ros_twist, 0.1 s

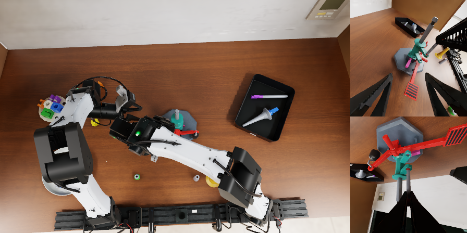R 302 50 172, 62 -31 -72, 44 90 -1, 7. L 349 144 124, 4 -89 -46, -93 -20 31, 63. Camera 30 31 903, 37 -2 -93, -5 -100 0

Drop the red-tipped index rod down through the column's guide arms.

right_twist: {linear: {x: 0.000, y: 0.001, z: 0.004}, angular: {x: 0.00, y: 0.00, z: 0.00}}
right_gripper: {position: 0.000}
left_twist: {linear: {x: 0.000, y: 0.000, z: 0.000}, angular: {x: 0.00, y: 0.00, z: 0.00}}
left_gripper: {position: 0.064}
